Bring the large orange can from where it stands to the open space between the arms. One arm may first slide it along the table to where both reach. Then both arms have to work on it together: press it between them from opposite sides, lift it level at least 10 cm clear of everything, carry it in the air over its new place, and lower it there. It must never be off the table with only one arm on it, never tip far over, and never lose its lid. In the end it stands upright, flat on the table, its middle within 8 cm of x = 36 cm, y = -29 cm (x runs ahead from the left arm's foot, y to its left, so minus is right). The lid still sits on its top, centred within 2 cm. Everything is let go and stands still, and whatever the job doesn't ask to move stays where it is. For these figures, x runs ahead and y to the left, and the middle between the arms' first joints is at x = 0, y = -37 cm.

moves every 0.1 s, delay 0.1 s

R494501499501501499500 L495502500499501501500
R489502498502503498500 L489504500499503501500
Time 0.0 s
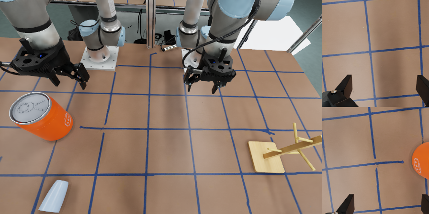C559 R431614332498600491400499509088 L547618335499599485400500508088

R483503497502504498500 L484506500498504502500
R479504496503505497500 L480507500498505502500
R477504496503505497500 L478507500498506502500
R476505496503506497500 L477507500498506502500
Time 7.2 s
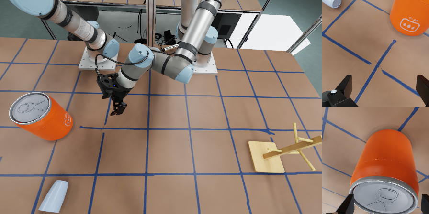C559 R347641321551584516450514585088 L448654335445581478450489586088

R489511501503506497500 L475507500497506503500
R490512502503506496500 L475507500497506503500
R490512502503506496500 L475508500497507503500
R490512502503506496500 L475508500498507503500
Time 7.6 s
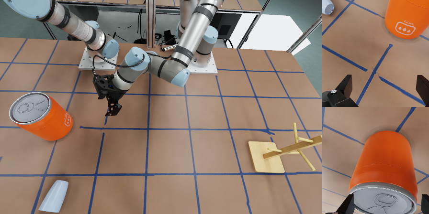C559 R345644322554582516454514588088 L443656336442579479454490588088

R490512502504506497500 L475508499498507502500
R490512502504506497500 L476508499498506502500
R491512502504506497500 L476508499497506502500
R492512502503506497500 L476508500497506503500
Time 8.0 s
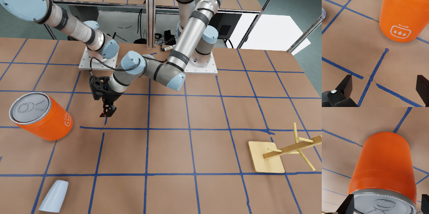C559 R343647322557580515459512590088 L437658335440578481459490591088

R493513503503507497500 L476508500497506503500
R493513503503507496500 L475508500497507503500
R494515503503507496500 L475508500497507503500
R493515503503506496500 L475508500498507502500
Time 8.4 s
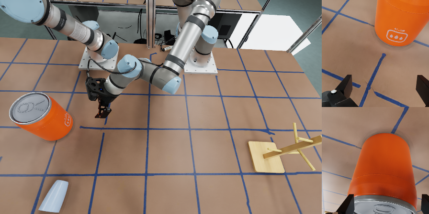C559 R341650323560578514464511593088 L431660335437576482464492593088

R493515503504506496500 L475508500498506502500
R494514503504506497500 L476507500498506502500
R495515504504506497500 L476507500497506503500
R496515505504506497500 L476507500497506503500
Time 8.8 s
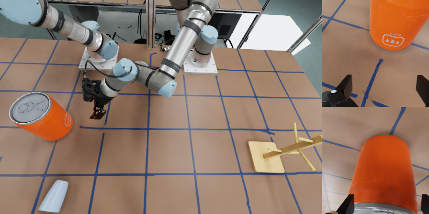C559 R340653324563576513469509595088 L426662335435574485469493595088

R496516505503506497500 L476508500497506503500
R496517505503506496500 L475508500497507503500
R497517505503506496500 L475508500497507502500
R497517505503506496500 L475508500497507502500
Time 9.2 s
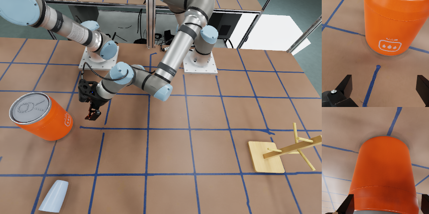C559 R339656325566574512474507596088 L420664335432572486474494596088

R497517505503506497500 L475508500498506502500
R497516505503506497500 L476508500498506502500
R498513504503505498500 L482506500498505502500
R498512504503505498500 L483506500498505502500
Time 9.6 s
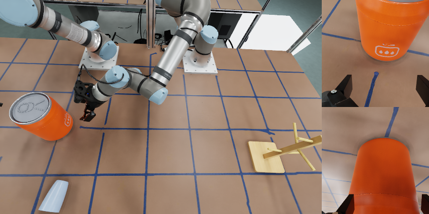C559 R338660326568572511479506598088 L415666336431571488479496598088

R499512504503504498500 L484505500498504502500
R500512505502504497500 L484505500498504502500
R500512505502504497500 L484505500498504502500
R500512505502504498500 L485505500498504502500
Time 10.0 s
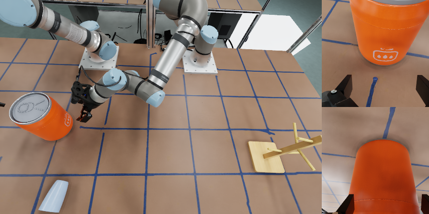C559 R338663327570571510482504598088 L411667336429570490483497598088

R500511504502504498500 L486504500499504502500
R500510504502503498500 L487504500499503501500
R500509503502503498500 L488504501499503501500
R500509503502503498500 L489504501499503501500
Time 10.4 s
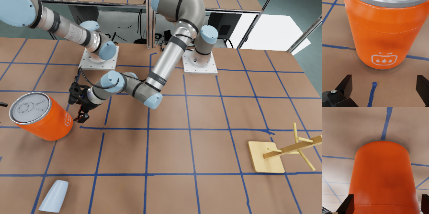C559 R339665328571569509485503599088 L408668335428569491485498599088

R500508503501503499500 L490504501
R500507503 L491503501
R500507502501502499500 L492502500499502501500
R500505502 L493502500
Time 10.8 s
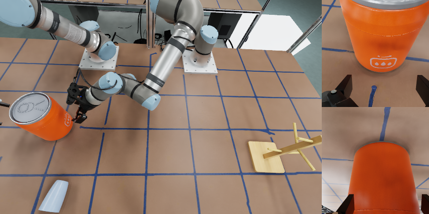C559 R339667329572568508487502599088 L406669336427568492487498599088

R500504502 L493502500
R500504502501502499500 L494502500499502501500
R500504502 L494502500
R500504501 L494501500
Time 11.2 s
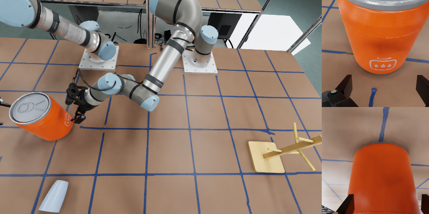C559 R339668329573568508488501599088 L405670336427568492488499599088

R500504501 L495501500
R500504501 L495501500
R499504501501501499500 L495501500500502500500
R499504501 L495501501
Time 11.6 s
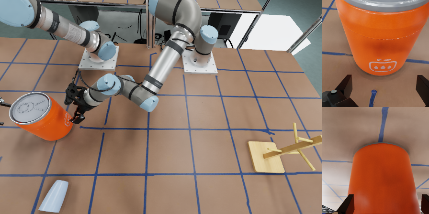C559 R339669329573568508489501599088 L403670335427568493489499599088

R499504501 L495502501
R500503502 L495502501499501501500
R500503502501502499500 L495502501
R500503502 L495502500
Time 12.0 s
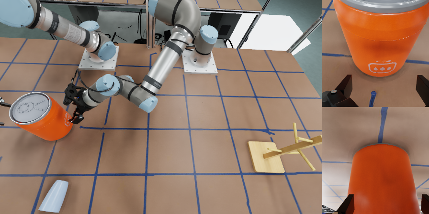C559 R339670329574567508489500599088 L403670336426567493490499600088

R500503501 L496501500
L497501500
hold
hold
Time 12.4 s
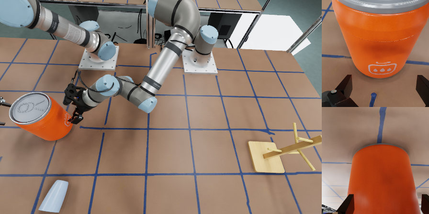C559 R339670330574567507491500600088 L402671336426567493490500600088

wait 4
R504503500 L495502499
R509506500 L490505498
R513508500 L486508498
R516509500 L484510497
R516507499 L484511497
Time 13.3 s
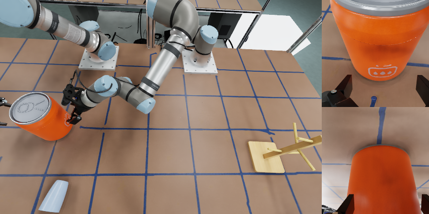C559 R341672330574566507491499600088 L399672335426567493491500600088

R516506499 L484510498
R515506499 L485509498
R514505499 L486508498
R513504499 L488507498
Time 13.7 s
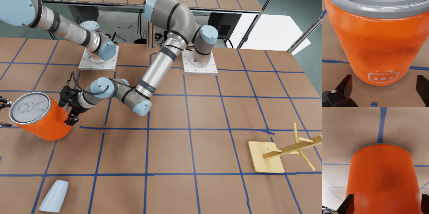C559 R344674330574566507491499600088 L395674335426567493491500600088

R511504499 L489507498
R510503500 L491506498
R509502500 L491505499
R509501500 L492504499
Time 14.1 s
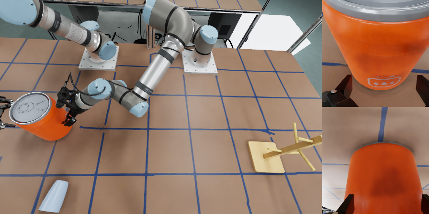C559 R347676330574566507491499600088 L392675334426567493491500600088

R508500500 L493503499
R508500499 L493503499
R508499499 L494503499
R507499499 L494503499
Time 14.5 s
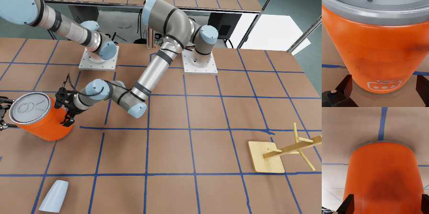C559 R348676330574566507491499600088 L390676334426567493491500600088

R507499500 L495503499
R506499500 L495502499
R505499500 L496502499
R505499500 L496502499
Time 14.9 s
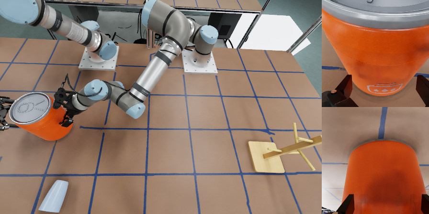C559 R350677330574566507491499600088 L389676334426567493491500600088

R505499499 L497502499
R505499499 L497502500
R505499499 L497502500
R505498499 L497502500
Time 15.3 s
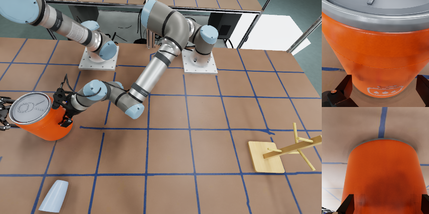C559 R351677330574566507491499600088 L388677334426567493491500600088

R505498500 L496502499
R505498500 L496502499
R505499500 L496502499
R504499500 L497502499
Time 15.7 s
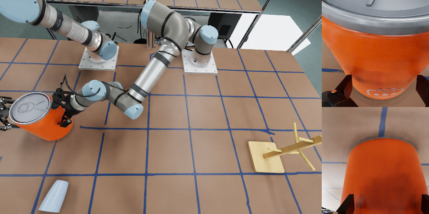C559 R352677330574566507491499600088 L387677334426567493491500600088

R503499499 L498501500
R502498499
R502498500
R502498500
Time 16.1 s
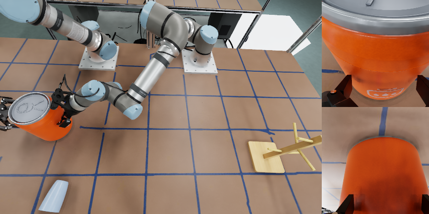C559 R352677330574567507491500600088 L387677334426567493491500600088

R502498500
R502498500
R502498500
R502498500
R503494500 L500497500
R503490500 L499493500
R506478501 L502481501
R509466502 L505469502
R509469502 L505469502
R508476501 L504474501
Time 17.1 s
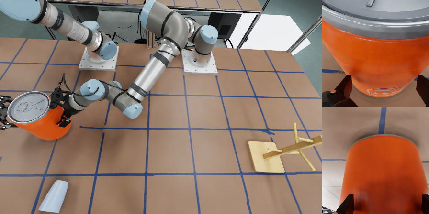C559 R352673330574567506491500600089 L387674334426567493490499600089

R507485501 L503482501
R505491500 L502489500
R505494500 L501492500
R504495500 L501493500
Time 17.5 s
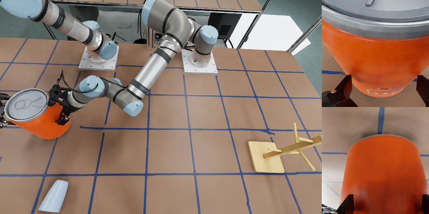C559 R353670330574567506491500600089 L388671334426567493490499600089

R504496500 L500494500
R504496500 L500494500
R504497500 L500495500
R504497500 L500495500
R511489503 L508487502
R519482505 L515480505
R531473509 L528471509
R541467513 L537464513
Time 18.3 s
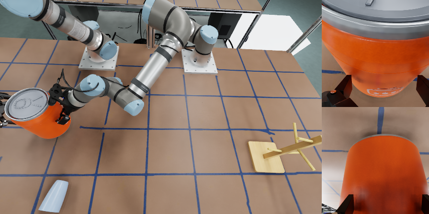C559 R355667331574567507491500600089 L390668335426567493490499600089

R550462515 L546459515
R555459517 L551456517
R559457519 L555454518
R561456520 L557453520
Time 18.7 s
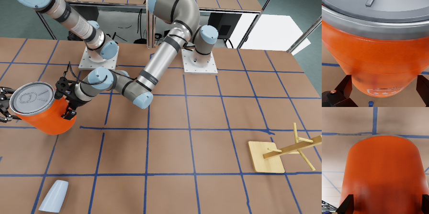C559 R366659334574567506491500600089 L401660338426567493490499600089

R561456520 L556454520
R561457520 L555455520
R552467517 L547465517
R545477514 L540475515
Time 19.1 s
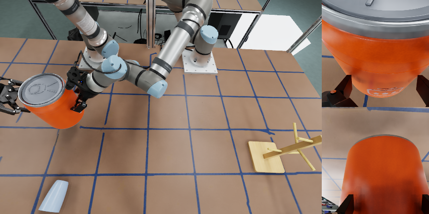C559 R380649339574567506491500600089 L414650342426567493490500600089

R538486512 L533484512
R533492511 L528490511
R530495510 L525493510
R529496509 L524494509
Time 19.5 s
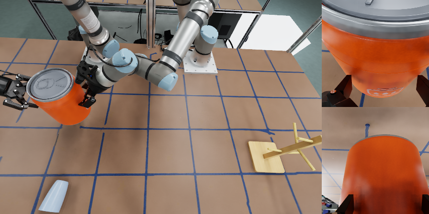C559 R388646341574567507491500600089 L422647345426567493490499600089

R528497509 L524495509
R524497507 L519495508
R524498507 L519495508
R524498507 L519496508
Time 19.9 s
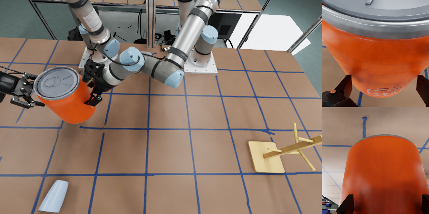C559 R393646343574567507491500600089 L428647347426567493490499600089

R525498508 L521496508
R526498508 L522496508
R527498509 L523495509
R527498509 L523495509
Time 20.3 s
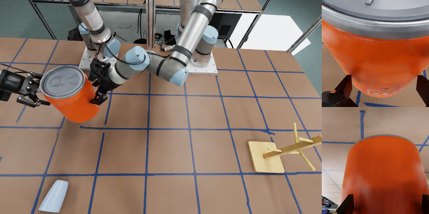C559 R398646345574567507491500600089 L433647348426567493490499600089

R527498509 L523495509
R523498507 L519496508
R523498507 L519496507
R523498507 L519496508
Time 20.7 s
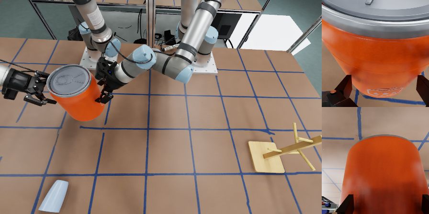C559 R403646346574567507491500600089 L438647350426567493490499600089

R525498508 L520496508
R526498508 L521496509
R527498509 L522496509
R527498509 L522496509
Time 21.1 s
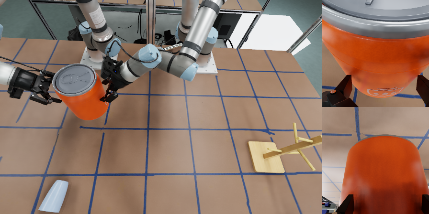C559 R408646348574567507491500600089 L443646352426567493490499600089

R527498509 L523496509
R523498508 L518496508
R523498507 L519496508
R523498508 L519496508
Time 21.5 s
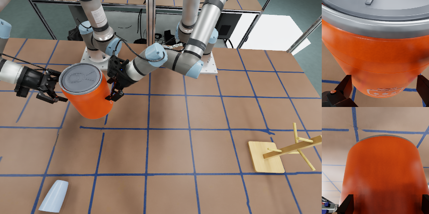C559 R414646350574567507491500600089 L448646353426567493490500600089

R525498508 L520496509
R526498508 L522497509
R527498509 L522497509
R527498509 L523497509
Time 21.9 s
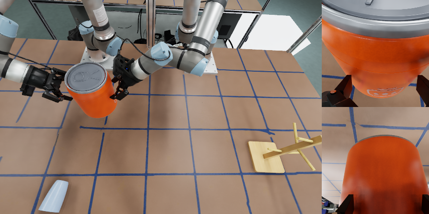C559 R419646351574567507491500600089 L454646355426567493490500600089

R527498509 L523497510
R523498508 L519497508
R523498508 L519497508
R523498508 L519497508
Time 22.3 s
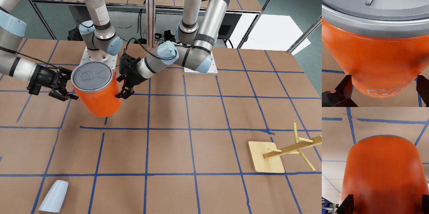C559 R424645353574567507491500600089 L459646356426567493490500600089

R524498508 L520497509
R525498508 L521497509
R526498509 L522497510
R527498509 L523497510
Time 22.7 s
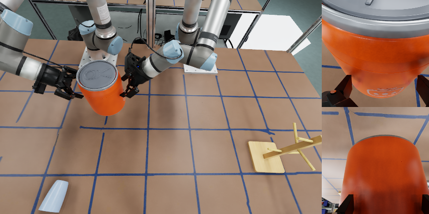C559 R429645354574567507491500600089 L464646358426567493490500600089

R527498509 L523497510
R523498508 L519497508
R522498507 L518497508
R523498508 L519497508
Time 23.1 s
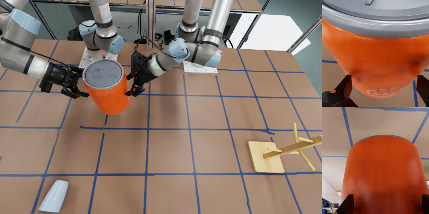C559 R434645356574567507491500600089 L469646360426567493490500600089

R524499508 L520497509
R525499508 L521497509
R526499509 L522497510
R526498509 L522498510
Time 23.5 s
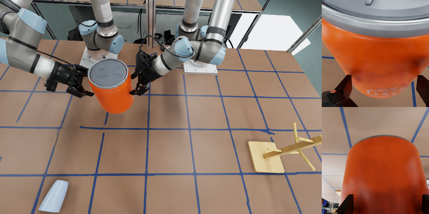C559 R439645358574567507491499600089 L474646361426567493490500600089

R527498509 L522498510
R522498507 L518498508
R523498507 L518498508
R523498508 L518498508
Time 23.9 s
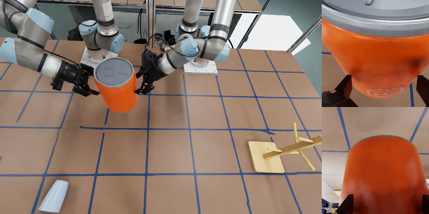C559 R445645359574567507491499600089 L480646363426567493490500600089

R524498508 L520498509
R526498509 L521498510
R526498509 L522497510
R527498509 L522497510
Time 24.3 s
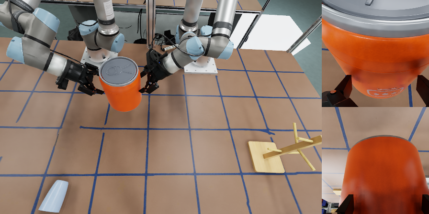C559 R450645361574567507491499600089 L485646365426567493490500600089

R527498509 L522497510
R522498508 L518497509
R522498508 L518498509
R522498508 L518498509
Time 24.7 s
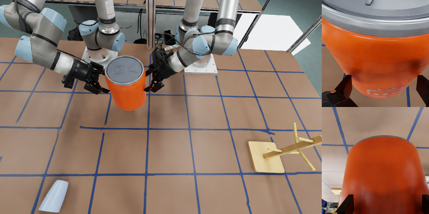C559 R455645363574567507491499600089 L490646366426567493490500600089

R524498508 L520498509
R525498508 L521498509
R526498508 L522498509
R526498509 L522498510
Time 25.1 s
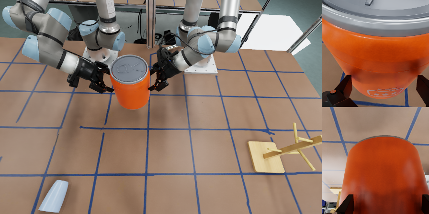C559 R460645365574567507491499600089 L495646368426567493490500600089

R526498509 L522498510
R522498507 L518498509
R522498507 L518498508
R522498507 L518498508
